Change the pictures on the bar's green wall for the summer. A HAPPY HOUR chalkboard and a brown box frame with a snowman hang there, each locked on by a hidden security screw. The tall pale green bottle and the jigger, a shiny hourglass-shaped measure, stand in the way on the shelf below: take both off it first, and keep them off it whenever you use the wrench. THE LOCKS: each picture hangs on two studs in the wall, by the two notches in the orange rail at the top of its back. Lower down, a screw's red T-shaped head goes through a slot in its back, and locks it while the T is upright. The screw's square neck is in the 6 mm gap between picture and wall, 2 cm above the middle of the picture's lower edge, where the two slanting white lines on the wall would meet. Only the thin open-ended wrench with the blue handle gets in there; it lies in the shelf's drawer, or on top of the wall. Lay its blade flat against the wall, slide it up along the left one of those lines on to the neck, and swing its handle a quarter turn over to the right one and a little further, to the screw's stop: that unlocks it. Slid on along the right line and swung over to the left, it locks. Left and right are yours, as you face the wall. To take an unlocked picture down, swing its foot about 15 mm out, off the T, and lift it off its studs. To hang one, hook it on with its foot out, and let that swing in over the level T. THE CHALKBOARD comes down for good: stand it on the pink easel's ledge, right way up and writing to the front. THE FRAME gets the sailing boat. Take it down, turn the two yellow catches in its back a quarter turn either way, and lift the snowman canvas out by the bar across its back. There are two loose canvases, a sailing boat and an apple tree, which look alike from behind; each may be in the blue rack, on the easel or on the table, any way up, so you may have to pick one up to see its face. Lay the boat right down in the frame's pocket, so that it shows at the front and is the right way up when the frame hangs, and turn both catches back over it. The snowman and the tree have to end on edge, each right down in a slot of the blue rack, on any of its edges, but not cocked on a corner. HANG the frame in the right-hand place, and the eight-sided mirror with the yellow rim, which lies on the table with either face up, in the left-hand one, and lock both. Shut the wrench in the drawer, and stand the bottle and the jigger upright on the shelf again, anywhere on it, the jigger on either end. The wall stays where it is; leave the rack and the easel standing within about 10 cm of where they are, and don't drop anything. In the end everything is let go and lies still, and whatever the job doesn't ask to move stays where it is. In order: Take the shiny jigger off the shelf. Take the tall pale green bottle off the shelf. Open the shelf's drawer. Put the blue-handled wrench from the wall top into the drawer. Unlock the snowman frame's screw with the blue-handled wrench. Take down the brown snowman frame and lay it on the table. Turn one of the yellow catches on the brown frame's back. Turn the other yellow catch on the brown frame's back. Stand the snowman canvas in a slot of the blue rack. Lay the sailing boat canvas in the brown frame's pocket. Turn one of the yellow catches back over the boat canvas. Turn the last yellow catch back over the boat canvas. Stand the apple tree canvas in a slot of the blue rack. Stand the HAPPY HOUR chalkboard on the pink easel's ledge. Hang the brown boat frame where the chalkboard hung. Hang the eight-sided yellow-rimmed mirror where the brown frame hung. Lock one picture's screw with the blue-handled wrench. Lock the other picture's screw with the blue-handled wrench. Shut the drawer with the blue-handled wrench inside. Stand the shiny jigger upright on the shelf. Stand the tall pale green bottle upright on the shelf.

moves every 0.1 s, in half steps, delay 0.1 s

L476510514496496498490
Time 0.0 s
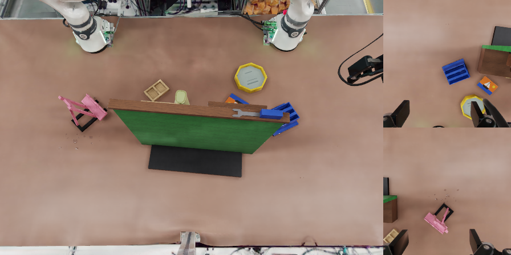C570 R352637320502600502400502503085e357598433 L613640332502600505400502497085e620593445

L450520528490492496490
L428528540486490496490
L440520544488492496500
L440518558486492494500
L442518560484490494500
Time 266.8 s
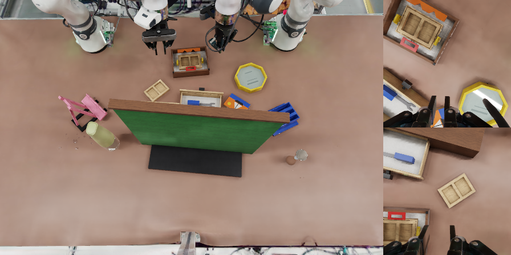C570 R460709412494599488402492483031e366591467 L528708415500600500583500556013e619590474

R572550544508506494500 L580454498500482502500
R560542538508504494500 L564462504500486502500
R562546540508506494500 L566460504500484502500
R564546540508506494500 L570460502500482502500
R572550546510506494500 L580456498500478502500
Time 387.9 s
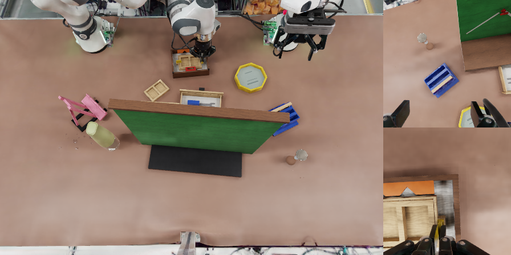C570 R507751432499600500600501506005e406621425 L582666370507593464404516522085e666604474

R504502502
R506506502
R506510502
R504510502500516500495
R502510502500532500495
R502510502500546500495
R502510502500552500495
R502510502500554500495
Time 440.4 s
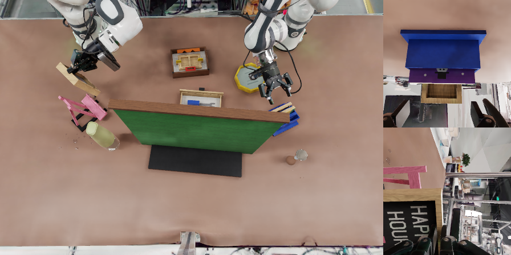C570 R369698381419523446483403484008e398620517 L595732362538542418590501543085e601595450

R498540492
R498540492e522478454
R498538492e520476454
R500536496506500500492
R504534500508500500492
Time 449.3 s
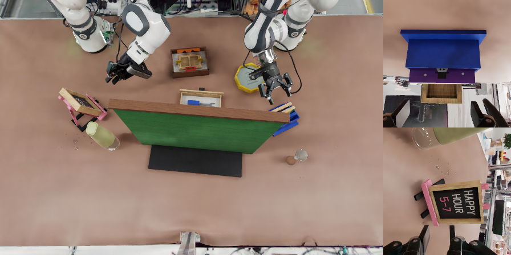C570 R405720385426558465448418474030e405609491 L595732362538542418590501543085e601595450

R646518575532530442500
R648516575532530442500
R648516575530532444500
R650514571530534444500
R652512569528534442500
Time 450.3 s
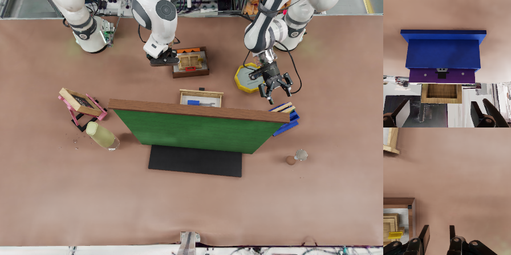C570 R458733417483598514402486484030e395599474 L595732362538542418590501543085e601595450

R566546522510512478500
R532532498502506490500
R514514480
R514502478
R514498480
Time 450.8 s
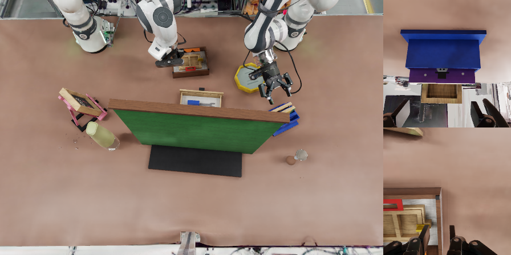C570 R467739424497598521401499489030e399601473 L595732362538542418590501543085e601595450

R514496482
R512496484
R512496488
R510496492
R508498496
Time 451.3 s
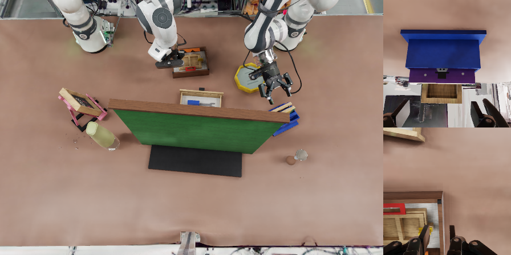C570 R468739422498598521400500490030e399601472 L595732362538542418590501543085e601595450

hold
hold
hold
hold
hold
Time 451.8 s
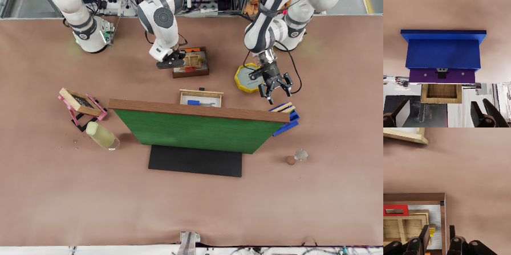C570 R469739421498598520401500490030e400602473 L595732362538542418590501543085e601595450

R498498504
R498498504
hold
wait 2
R498514504
R498532508
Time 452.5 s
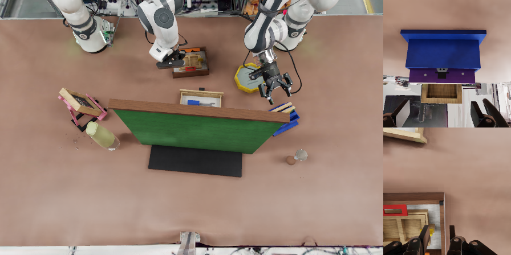C570 R469739421498598520400500490030e401603473 L595732362538542418590501543085e601595450

R494548512
R490558508
R490550502
R490536496
R494520494
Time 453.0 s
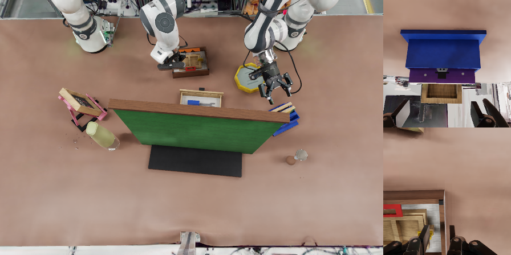C570 R469746424497597522400499490030e404605474 L595732362538542418590501543085e601595450

R496510494
R500504494
R500502494
R500502494
R498502496
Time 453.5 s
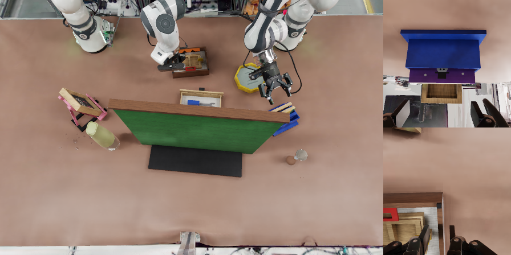C570 R469747423497598521401499490030e406606475 L595732362538542418590501543085e601595450

R496502500
R494506504
R496510506
R498512506
R498512506
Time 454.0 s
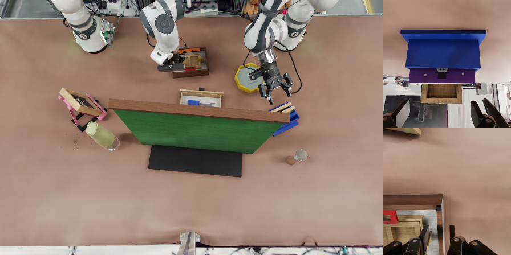C570 R468748423498598520401500490030e406606475 L595732362538542418590501543085e601595450

R498514502
R498516502
R498518500
R498518500
R498520500
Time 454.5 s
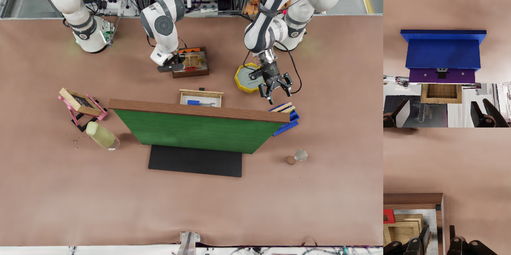C570 R468751424498598521401501490030e407607475 L595732362538542418590501543085e601595450

R498520500
R498518498
R498516498
R500512498
R500508498
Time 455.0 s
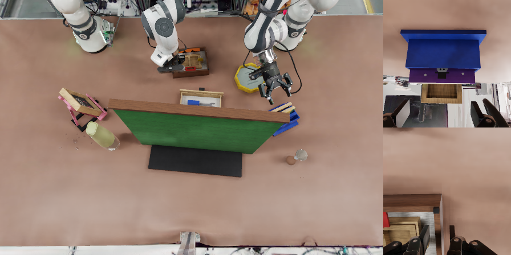C570 R468753425498598521401500490030e408608475 L595732362538542418590501543085e601595450

R502504496
R502504496
R502502496
R502502496
R502502498
R502502498
hold
R504500498
R504500498
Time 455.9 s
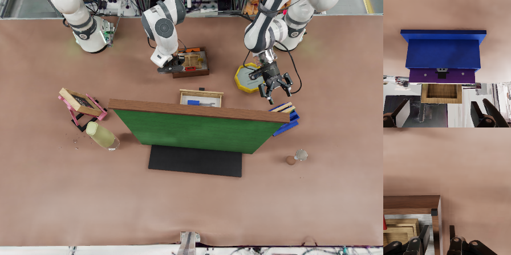C570 R467754425498598520401500490030e409608475 L595732362538542418590501543085e601595450

R504498500
R504498500
hold
hold
hold
R498500502502502500470
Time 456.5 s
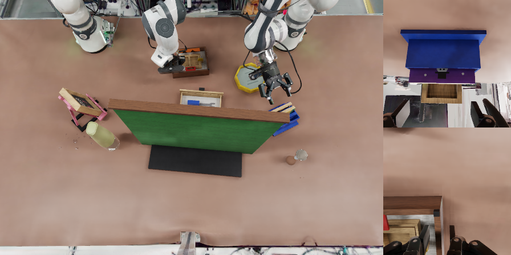C570 R468754424498598520401500490030e409608475 L595732362538542418590501543085e601595450

R498500502502502500470
R498500502502500500471
R498500502500500502485
R498500500500500502491
R498500500500500502491
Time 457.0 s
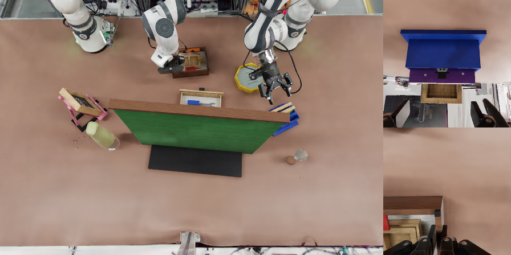C570 R468754424498598520400500490009e409608475 L595732362538542418590501543085e601595450

R498500500500500502491
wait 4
R498478500
R498454500
R498434500
R500416504
R502428510502502496491
R502444514506504492491
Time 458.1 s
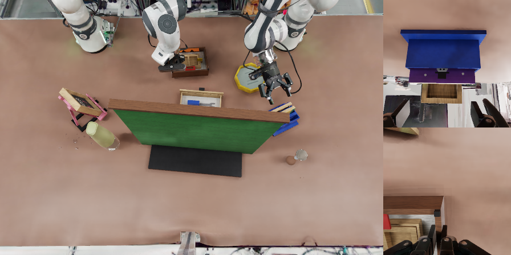C570 R468747423494598518401496489009e407607477 L595732362538542418590501543085e601595450

R500462516508504492491
R494474512506504494491
R492478512506502494491
R494478512504502494491
R496478512504502494491
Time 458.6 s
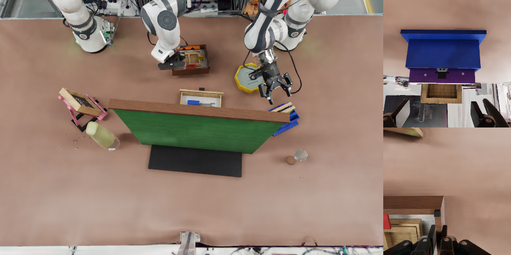C570 R468745423495598519401497489009e404605476 L595732362538542418590501543085e601595450

R502478512504502494491
R508482510504502492491
R510486508502500494491
R508494504
R504500500
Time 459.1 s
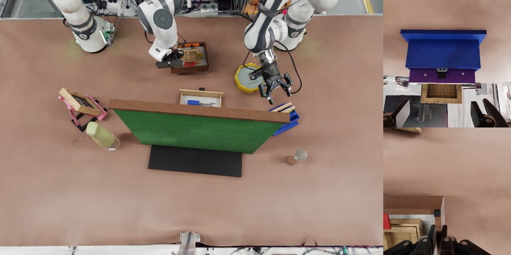C570 R468742425498598522400500490009e401602474 L595732362538542418590501543085e601595450

R502504496
R500506496
R500506494
R500506494
R500506494
R500506494
R500506494
R500506494
R500504494
R502504494
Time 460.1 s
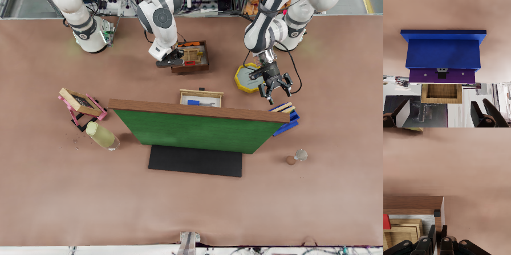C570 R468742425498598521400500490009e400602473 L595732362538542418590501543085e601595450

R504502496
R504500498
R506498500
R506496500
R506496500
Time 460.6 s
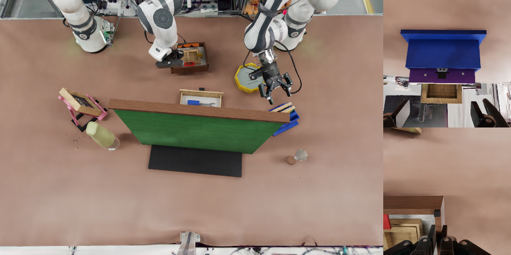C570 R467743424497598520401499490009e401602474 L595732362538542418590501543085e601595450

R504498502
hold
hold
hold
R484464484518518500491 L466486512490506490460
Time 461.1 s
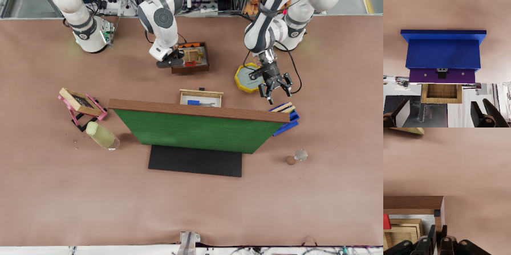C570 R468743424498598520401500490009e400602473 L595732362538542418590501543085e600595451

R470426466534534500491 L432470524482512480460
R458390446550550496491 L396452539472518468460
R456364436558556492491 L372444551466522458471
R460350442564560486491 L364446555464524454486
R464346452566562484491 L370450553464522454494
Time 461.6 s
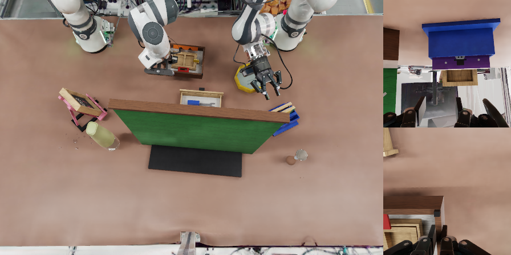C570 R459729413502591542401495516009e397601466 L578724368533524409594493532038e592597455

R468348458564562484491 L380452549464518454500
R470352458562560486491e458488444 L386452547466516456500
R472360458558556488491e470494452 L388450547466516456500
R474368456556554488491 L386448551464514456500
R474372452554552490491 L382444555462516454500e418556568
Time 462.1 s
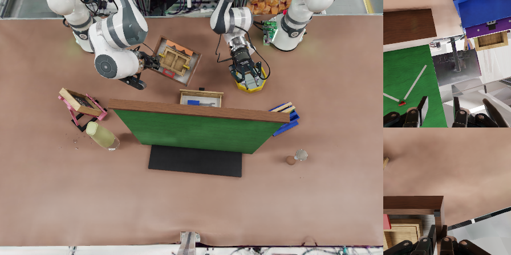C570 R451704403527570566414487549009e390598454 L555715375521497402595475521038e576605463

R472376448554554490491 L376442561462516454500e424558572
R466372440554554492491 L372440563460518454500
R464370434556556492491 L372438563458518454500
R476404452540540492491 L370436561458518454500
R488442470524524492491 L366436557458520452500
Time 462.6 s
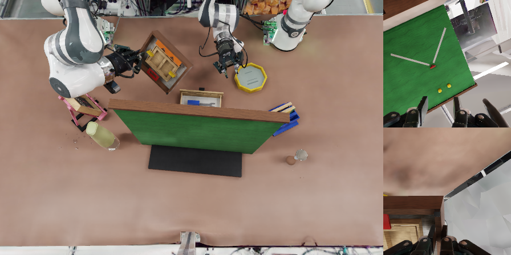C570 R444684394550548572432470567009e386598448 L534705384505475403589457516038e567612472

R502472490510510494491e508504496 L364436557458522452500
R512484500506504494491e512504500 L364434557456522454500
R514488502504502494491 L364434559456522454500e480532556
R510488498502502494491 L364434563456522454500e488526554
R504490496502502494491 L366432563456522456500
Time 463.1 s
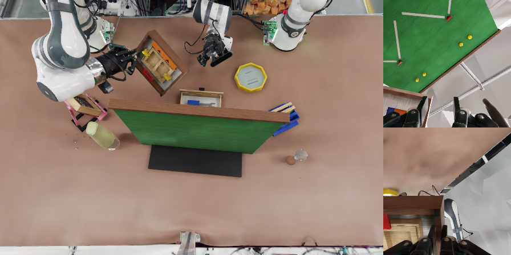C570 R443680392555543571436467569009e386598446 L508694392480455413577437515038e562617478

R500492496 L366430565456522456500
R498494498 L382422525464516466500
L398414487472510476500
L436436476484502486500
L468458482492498492500
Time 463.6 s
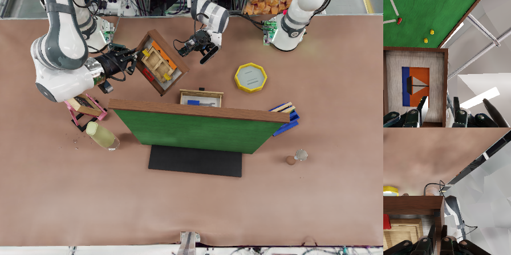C570 R444678392557541571437467570009e386599446 L483681395457444429564426521038e562618482

L488478500496498496500
L494488512
L496490512
L498490512
L498490512
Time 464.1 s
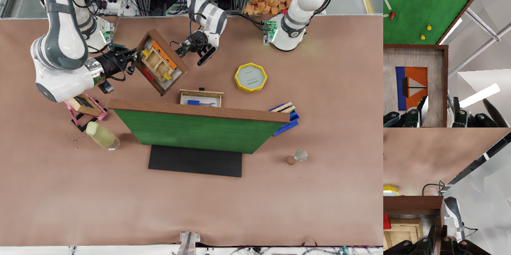C570 R444678392557541571436468570009e386599446 L482679394457443430563425522038e562618481

L500492510
L502492506
L504492500
L506494498
L506498496
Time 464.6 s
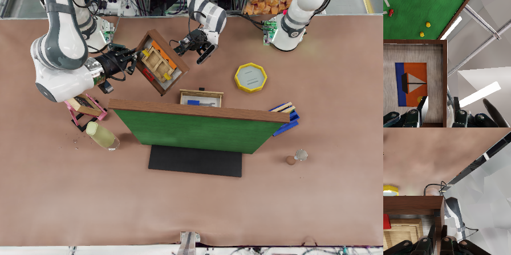C570 R444678392557541571436468570009e386599446 L481678396457443430562425523038e562617482

L506502498
L506504500
L504504500
hold
hold
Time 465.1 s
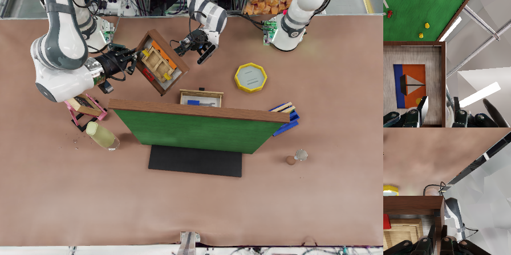C570 R444678392557541571436468570009e386599446 L482678395457443430562425523038e563617481

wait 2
L494490490
L488480478502500498500
L482470468
L478464462504500498500
L482470472
L484480484
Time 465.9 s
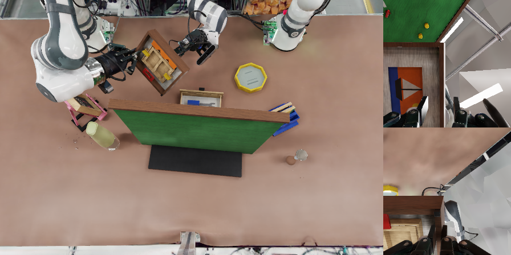C570 R444678392557541571436468570009e386599446 L480675391457445429561424521038e565615480

L486490492
L488498496
L484496492
L482492486
L480488480
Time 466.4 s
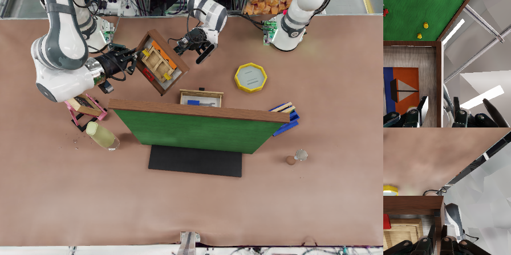C570 R444679392557541571436467570009e386599446 L479673390456446428561424520038e566613479

L480484474
L478484472
L480482470
L480484474
L482486478
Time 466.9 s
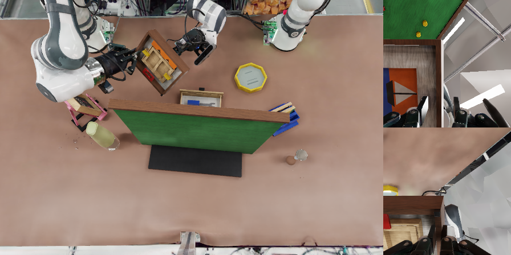C570 R444679392557541571436467570009e386599446 L478671388456446428561424520038e566613478

L486490484
L488494488
L490496490
L490496490
L490496490
L490496490
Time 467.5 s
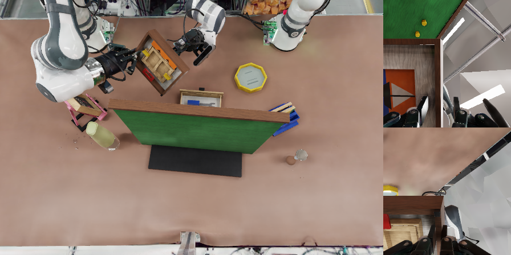C570 R444679392557541571436468570009e386599446 L477670386456446428561424521038e566613477

L492498494500500500462
L496502498500500500462
L498504502500500500463
L498502504498500500479
L502500502498500500492
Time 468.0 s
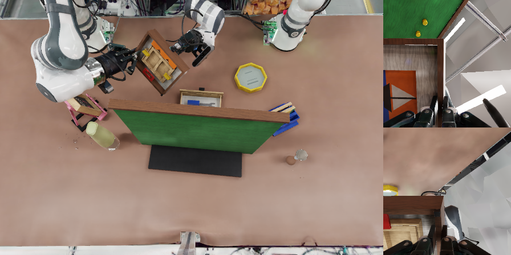C570 R444678392557541571436468570009e386599446 L475670385456446428561423520008e566613476

L502500502498500500492
L502500502498500500492
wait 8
R500500498500500502517
R500500498500500502517
R500500498500500502517
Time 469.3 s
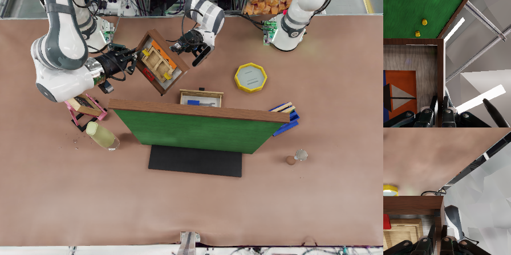C570 R444678392557541571436468570013e386599446 L476670385456446428561423521008e566613476

R500500498500500502509
hold
L498496502
L498496502
L496496502
L496498500
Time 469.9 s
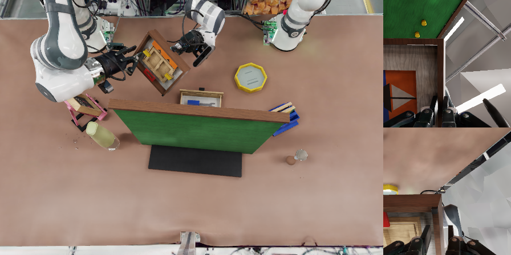C570 R444678392557541571436468570026e386599446 L476670385456445429560423522008e566613476

hold
R498504500
R498504500
R498504500
hold
hold
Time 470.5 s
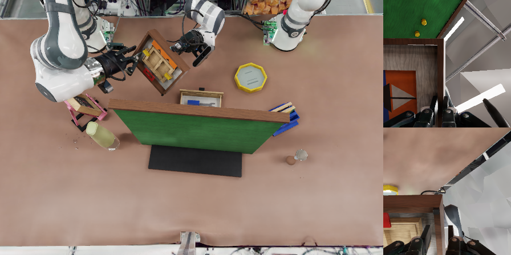C570 R444678392557541571436467570026e386599446 L476670385456445429561424521008e566613476

R494500492
R490494486
R484490480
R482488476
R478486476
R478488476
R480494478
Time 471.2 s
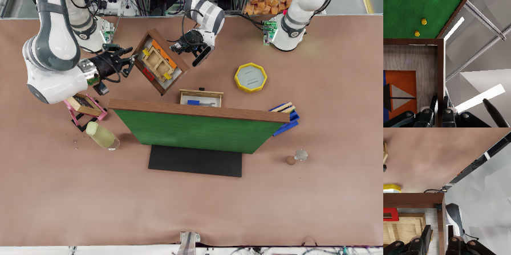C570 R441675388558541570437468571026e385599444 L476669385456445429561424521008e566613476

R484498480
R488502484
R490502486
R490502486
R488500486
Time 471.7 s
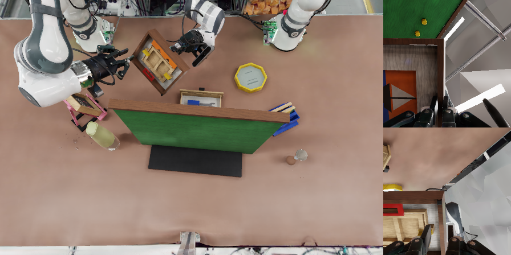C570 R438673385558541570437468571026e386600442 L476670385456445429561424521008e566613476

R490502488
R494504492
R498506496
R500506498
R500506500
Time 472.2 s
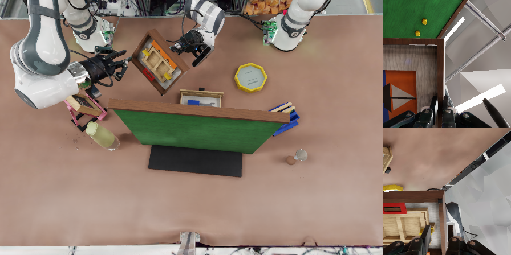C570 R437672383558541570437467571026e387601441 L476670385456445429561423521008e566613476

R500508498
R500506498
R502504496
hold
R504496498
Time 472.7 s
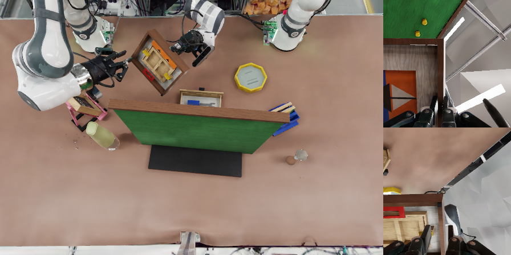C570 R436674383555542572436466569026e389602440 L476670385456445429561423521008e566613476

R504494498
R504494500
R502494500
R500496502
R500496502
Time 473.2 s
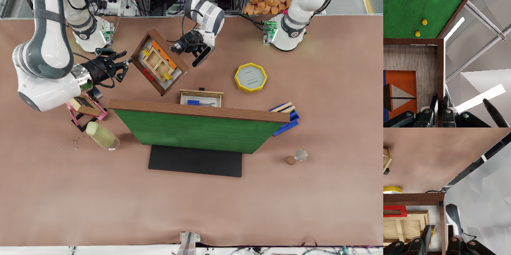C570 R437674383556542572436467569026e389602440 L476670385456445429561423521008e566613476

R500496502
R500496502
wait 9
R474480470
R446462436
R405454415490494502500
R379460403480486506500
R359486417464472512500 L488494460514486484492
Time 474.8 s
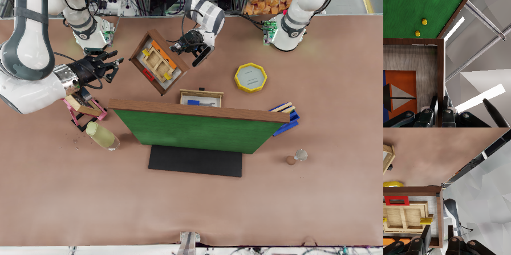C570 R428666376559540570436470571026e387602436 L475670385456445429561423521008e566613476

R348506435454460518500 L474486420530470466492
R346516447448452520500e514522470 L467474390542456452492
R344514453448450520500e514514486 L473454380548450446492
R388514463462464518500 L487444386552448444492
R434516470478478516500 L499446392552450444492
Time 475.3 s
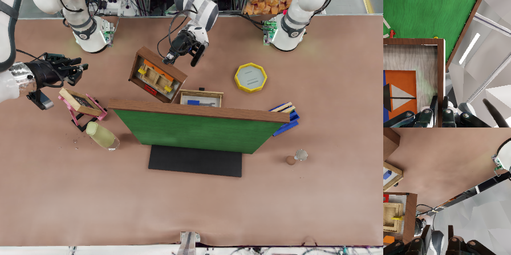C570 R401662367544561566423487563026e383603432 L470671370462470412537408515008e570609472

R472520480488486514500 L509450400552452442492
R486526484494490514500 L511456406550454442492
R488526486494490514500 L503468416536470456492
R486526486496492514500 L494478422522484470492
R488520486496494512500 L490494426510494484492
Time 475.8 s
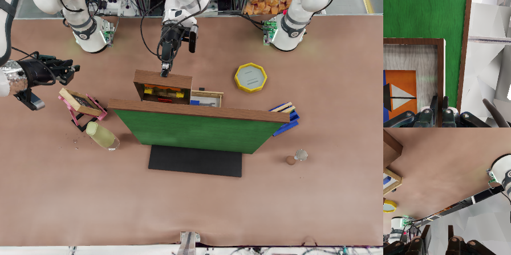C570 R396662365539566564420489559026e383603432 L471663352488508401504400491008e576604464

R490514490498496508500 L488508426504496490492
R492506494 L486512446502498492492
R496500498 L486508466500500492492
R498496500 L486502484500500492492
R498492504 L490498492500500494492
